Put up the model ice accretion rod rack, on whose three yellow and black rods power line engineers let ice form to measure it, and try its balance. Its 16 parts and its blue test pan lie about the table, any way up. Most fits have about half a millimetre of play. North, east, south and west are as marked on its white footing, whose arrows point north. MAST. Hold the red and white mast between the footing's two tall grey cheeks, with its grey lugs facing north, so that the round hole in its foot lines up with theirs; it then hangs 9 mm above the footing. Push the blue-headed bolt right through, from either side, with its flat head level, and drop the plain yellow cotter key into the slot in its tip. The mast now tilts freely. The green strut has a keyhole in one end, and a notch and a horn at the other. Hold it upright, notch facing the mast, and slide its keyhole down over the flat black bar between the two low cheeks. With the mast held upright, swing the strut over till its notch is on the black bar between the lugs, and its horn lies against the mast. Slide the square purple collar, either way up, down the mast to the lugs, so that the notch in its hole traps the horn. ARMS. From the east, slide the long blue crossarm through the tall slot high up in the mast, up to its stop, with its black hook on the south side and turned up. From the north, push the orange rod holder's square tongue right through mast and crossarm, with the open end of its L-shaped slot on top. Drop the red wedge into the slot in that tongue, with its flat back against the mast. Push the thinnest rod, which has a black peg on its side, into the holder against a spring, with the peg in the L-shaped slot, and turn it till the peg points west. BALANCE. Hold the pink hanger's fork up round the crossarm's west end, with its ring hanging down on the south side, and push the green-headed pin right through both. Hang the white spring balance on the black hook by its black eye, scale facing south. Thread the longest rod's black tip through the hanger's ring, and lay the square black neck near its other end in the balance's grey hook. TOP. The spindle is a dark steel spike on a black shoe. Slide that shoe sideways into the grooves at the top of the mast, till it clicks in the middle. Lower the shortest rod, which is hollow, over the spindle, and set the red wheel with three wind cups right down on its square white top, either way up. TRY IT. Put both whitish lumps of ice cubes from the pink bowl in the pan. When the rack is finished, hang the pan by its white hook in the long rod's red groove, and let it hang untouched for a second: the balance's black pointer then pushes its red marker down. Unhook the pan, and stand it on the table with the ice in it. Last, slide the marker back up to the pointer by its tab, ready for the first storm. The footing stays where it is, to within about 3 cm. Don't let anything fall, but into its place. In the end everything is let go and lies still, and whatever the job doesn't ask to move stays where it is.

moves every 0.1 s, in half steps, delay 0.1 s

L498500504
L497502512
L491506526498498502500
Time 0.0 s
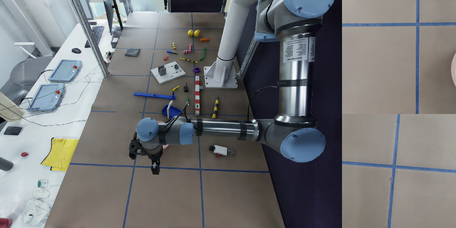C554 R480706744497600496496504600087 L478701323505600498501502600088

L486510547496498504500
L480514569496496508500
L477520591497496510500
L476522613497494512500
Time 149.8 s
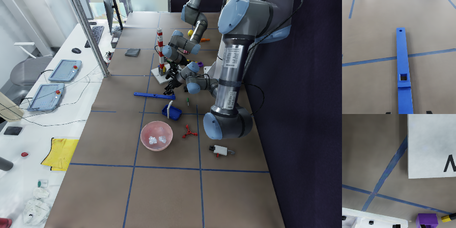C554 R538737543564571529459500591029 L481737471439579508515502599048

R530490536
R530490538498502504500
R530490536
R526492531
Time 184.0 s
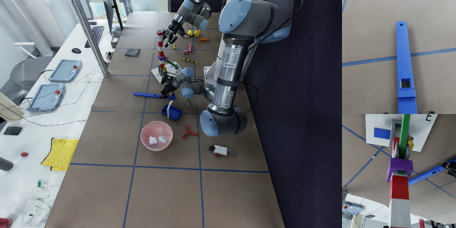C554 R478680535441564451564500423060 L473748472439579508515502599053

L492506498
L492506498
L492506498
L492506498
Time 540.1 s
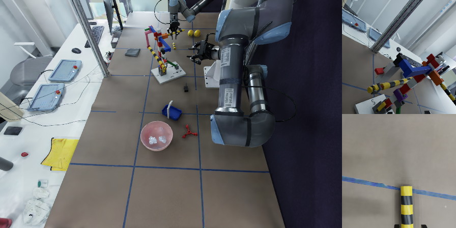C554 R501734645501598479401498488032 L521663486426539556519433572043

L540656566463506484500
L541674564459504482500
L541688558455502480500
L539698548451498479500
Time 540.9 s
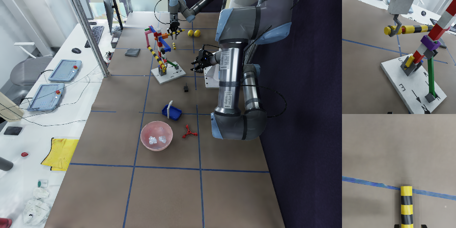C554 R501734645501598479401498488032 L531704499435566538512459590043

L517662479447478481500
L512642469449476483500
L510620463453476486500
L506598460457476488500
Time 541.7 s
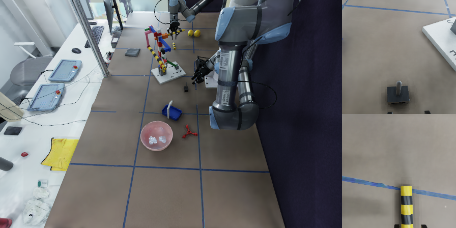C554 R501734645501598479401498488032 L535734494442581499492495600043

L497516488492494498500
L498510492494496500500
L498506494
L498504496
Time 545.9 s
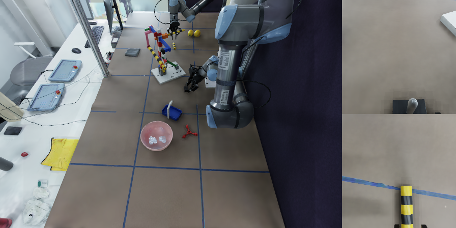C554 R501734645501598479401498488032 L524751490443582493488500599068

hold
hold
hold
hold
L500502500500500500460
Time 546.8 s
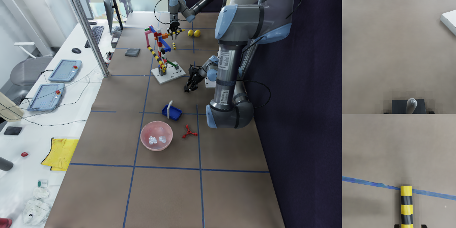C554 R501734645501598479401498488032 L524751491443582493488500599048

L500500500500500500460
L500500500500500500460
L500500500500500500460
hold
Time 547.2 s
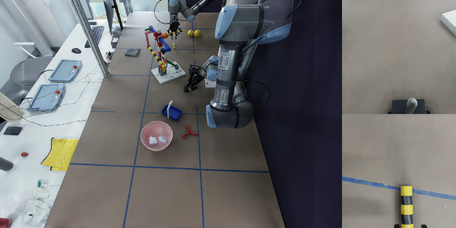C554 R501734645501598479401498488032 L524751491443582493488500599043

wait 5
L500494500
L500488500
L500470500
L500456500
L500444500
L500438498
L500444498
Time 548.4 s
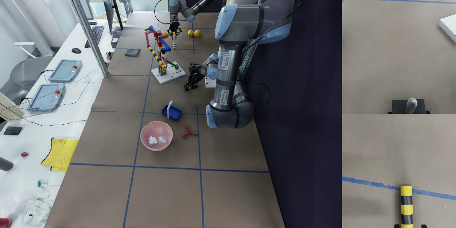C554 R501734645501598479401498488032 L524747491443582493488500599043

L500454498
L500468498
L500480498
L500488500
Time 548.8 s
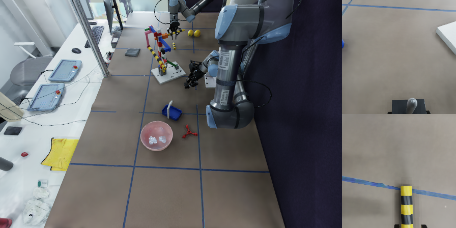C554 R501734645501598479401498488032 L524741491443582493488500599043

L500494500
hold
hold
hold
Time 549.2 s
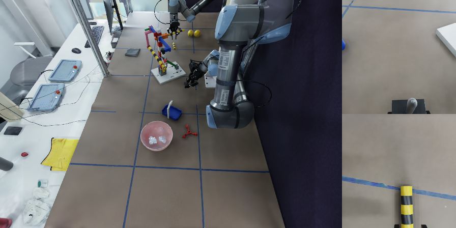C554 R501734645501598479401498488032 L524740491443582493488500599043

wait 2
L496488500500504500490
L492476500500510500490
L480440503500522500490
L470408506500534500490
L460376510500544500490
L457352514500554500490
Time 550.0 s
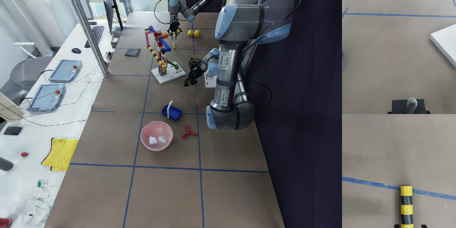C554 R501734645501598479401498488032 L523734491443582497496500600043

L457338526502558500490
L460330538502562500490
L469330554502564500490
L475330563502564500490
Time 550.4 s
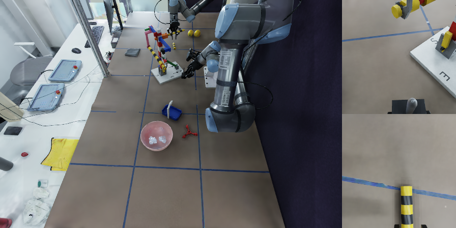C554 R501734645501598479401498488032 L518715494444582511519500598043

L492332575502566500490
L499372560502550500490
L509374564502550500490
L524376569502550500490
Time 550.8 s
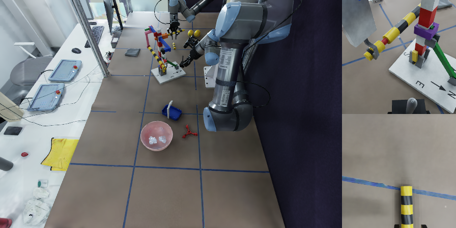C554 R501734645501598479401498488032 L516696502449582525543499590043

L534368578500554500490
L522368581500556500490
L506370580500554500490
L487396563500544500490
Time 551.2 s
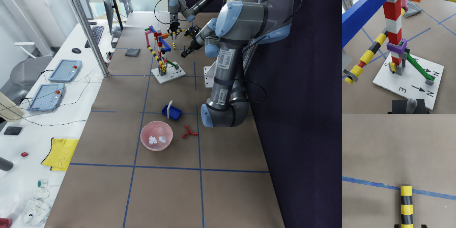C554 R501734645501598479401498488032 L519682511456582535561499579043

L474422545500532500490
L466444532502522500490
L461460522500516500490
L459470516500514500490
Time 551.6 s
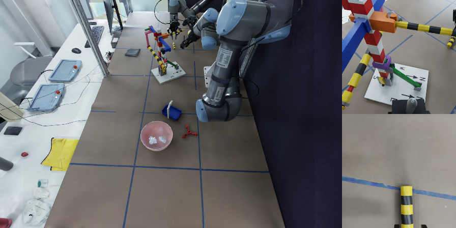C554 R501734645501598479401498488032 L517671517462582542573498569043

L457472514500512500490
L457474514500512500490
L466482510500508500490
L466482510500508500490
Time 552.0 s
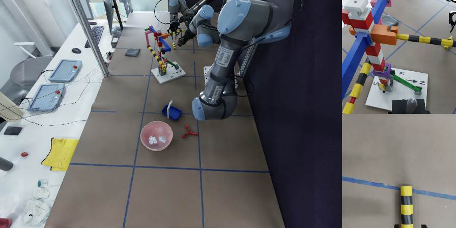C554 R501734645501598479401498488032 L512667519464582544576498565043

L464484510500506500490
L460482510500508500490
L456480510500508500490
L454480510500508500490
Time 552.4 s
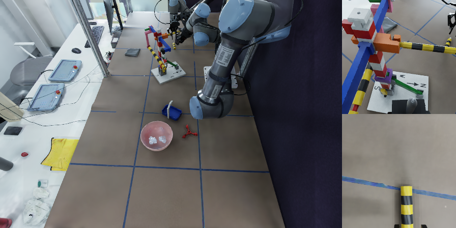C554 R501734645501598479401498488032 L508665520466583545578498562043

L454480510500508500490
L454480510502508500490
L458482510502508500490
L458482510502508500490
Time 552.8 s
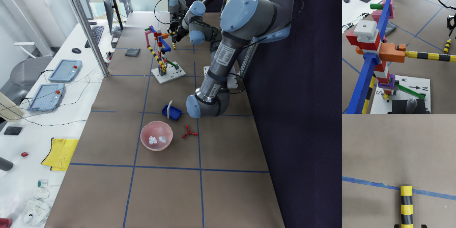C554 R501734645501598479401498488032 L503663521467583546580498560043

L458480510500508500490
L456480510500508500490
L454480510500508500490
L454480510500508500490
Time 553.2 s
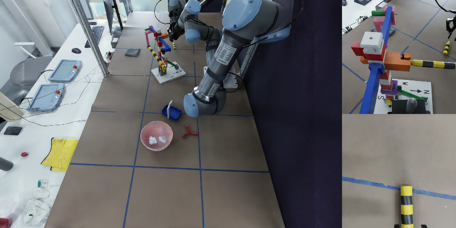C554 R501734645501598479401498488032 L498661522469582548582498557043

L454478510500508500490
L454478510500508500490
L458480508500508500490
L460482508500508500490
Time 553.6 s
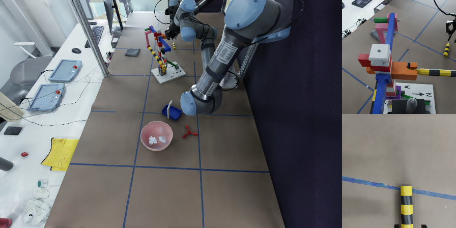C554 R501734645501598479401498488032 L493658523471582549584498554043

L462482508500508500490
L464484508500506500490
L464484508500506500490
L468486508
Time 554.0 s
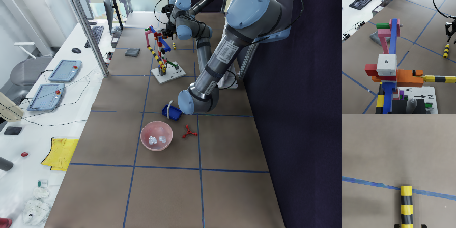C554 R501734645501598479401498488032 L488656524473583549586498552043

L470486508500506502490
L472488505
L474490505
L478490505500504500490
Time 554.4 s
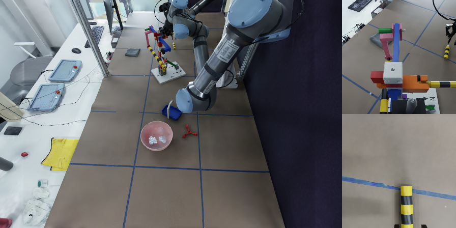C554 R501734645501598479401498488032 L485655525473582550587498550043

L480492505
L482492505
L482492505500504500490
L486494503
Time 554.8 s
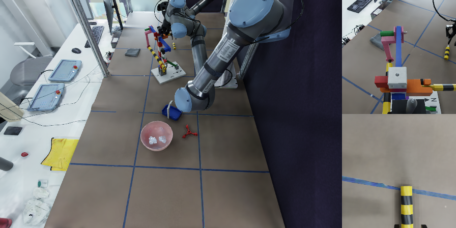C554 R501734645501598479401498488032 L483654525474583550587498549043

L486494503
L488494503
L488494503
L488494503
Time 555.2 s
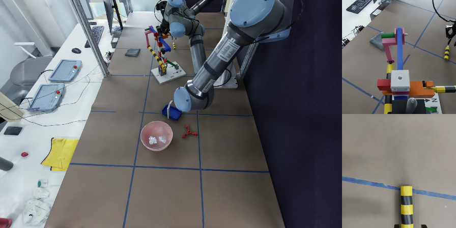C554 R501734645501598479401498488032 L481653525475583550588498548043

L490496503
L490496503500502500490
L490496503
L490496503
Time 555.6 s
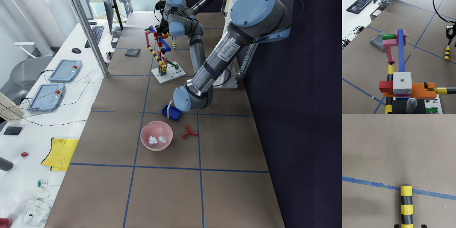C554 R501734645501598479401498488032 L480653526475583551588498547043

L490496503
L490496503
L490496503502502500490
L490496503
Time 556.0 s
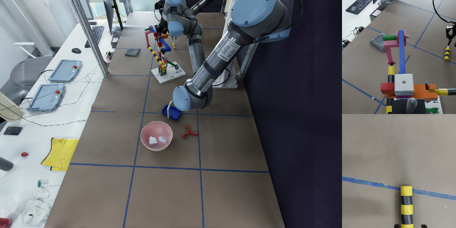C554 R501734645501598479401498488032 L479652526475583551588498547043

L490496503
L492496502
L494498502
L496498502
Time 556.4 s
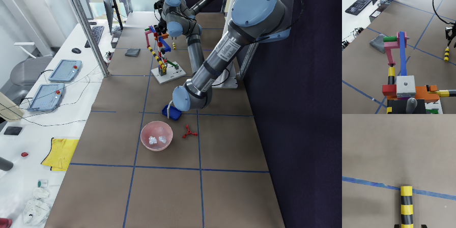C554 R501734645501598479401498488032 L479652526476582551589497546043

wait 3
L496500502
L496500502
L496500504
L498500506500498502490
L498500506
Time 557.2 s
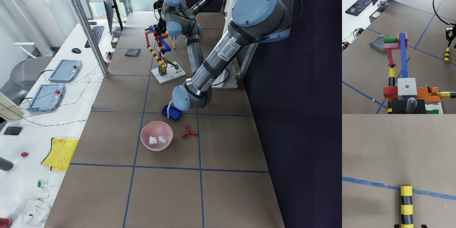C554 R501734645501598479401498488032 L478652527476582552589497546043

L498500506
L500502508
L500502508
L500504508
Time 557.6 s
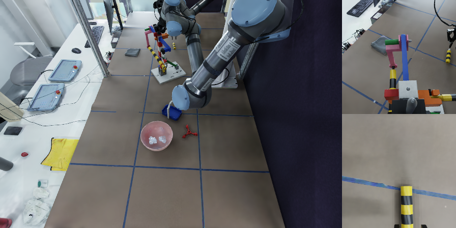C554 R501734645501598479401498488032 L477651527474582552588498547043

L500504508
L500504508
L500502508
L500502508
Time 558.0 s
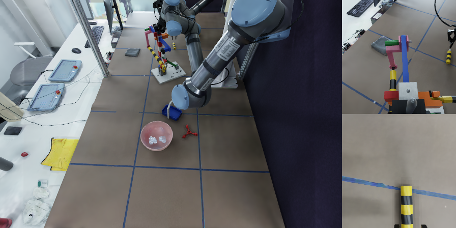C554 R501734645501598479401498488032 L477651528474582551588498547043

L500502508
L500502508
L500502508
L500500500
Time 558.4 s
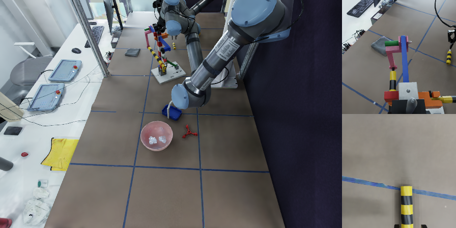C554 R501734645501598479401498488032 L476651529474582551588498547043

L500500500
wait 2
L502500498
L502500496
L502500496
L504500494
L504500492
L504500494
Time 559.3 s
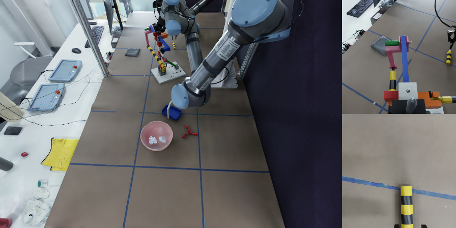C554 R501734645501598479401498488032 L476651529474582551588498547043

L502502496
L502502496
hold
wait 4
L500502502
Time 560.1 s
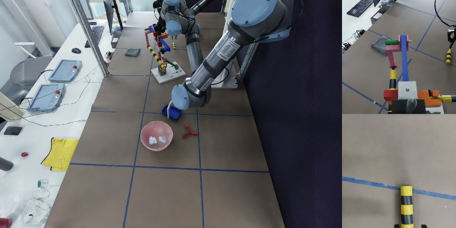C554 R501734645501598479401498488032 L477651528474582551588498547043

L498502504500502500490
L498502506
L498502508
L497500510
L497500510
L497500510
L497500510
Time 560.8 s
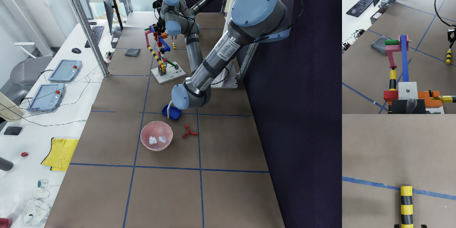C554 R501734645501598479401498488032 L476652529475582551589498546043

L497498510
L497498510
L500500500
L500500500
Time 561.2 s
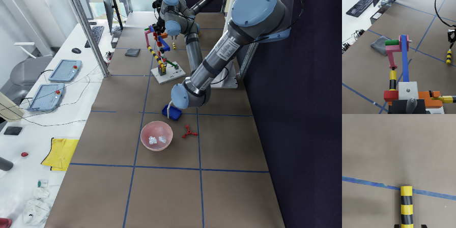C554 R501734645501598479401498488032 L476652529475582551589498546043

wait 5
L502498498
hold
L502500496
L502500494
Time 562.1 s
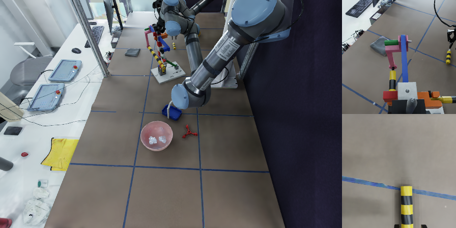C554 R501734645501598479401498488032 L476652529475582552589498546043

L502500494
L502500496
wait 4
L498500500
L498500502
L496500504
L496500506
L496498508
L496498508
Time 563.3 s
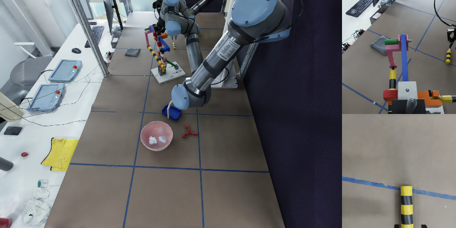C554 R501734645501598479401498488032 L476652529475582552589498546043

L496498508
L496498508
L496498508
L495498510
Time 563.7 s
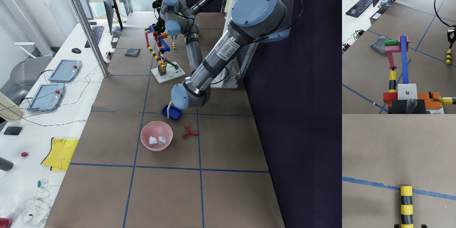C554 R501734645501598479401498488032 L476652529475582552589498546043

L495500510
L494500508
L496500508
L496500508
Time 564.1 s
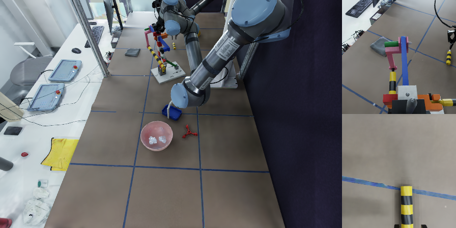C554 R501734645501598479401498488032 L475652530475582552589498546043

L496500508
L497500510
L500500500
L500500500
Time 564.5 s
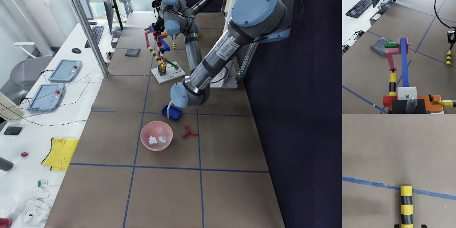C554 R501734645501598479401498488032 L475652531475582552589498546043

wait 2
L502500498
L502500496
L504500494
L504500494
